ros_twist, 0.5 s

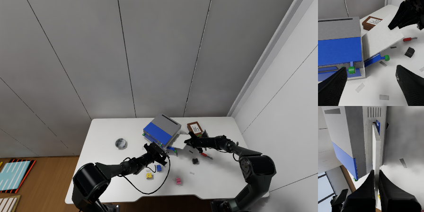R 362 -147 138, 38 67 -63, -41 -49 -77, 5. L 302 13 165, 61 -62 -50, -71 -70 1, 75. Camera -84 59 985, 67 -3 -74, -3 -100 2

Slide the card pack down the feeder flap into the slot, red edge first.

right_twist: {linear: {x: 0.012, y: 0.014, z: -0.016}, angular: {x: 0.00, y: 0.00, z: 0.00}}
right_gripper: {position: 0.000}
left_twist: {linear: {x: 0.000, y: 0.000, z: 0.000}, angular: {x: 0.00, y: 0.00, z: 0.00}}
left_gripper: {position: 0.075}
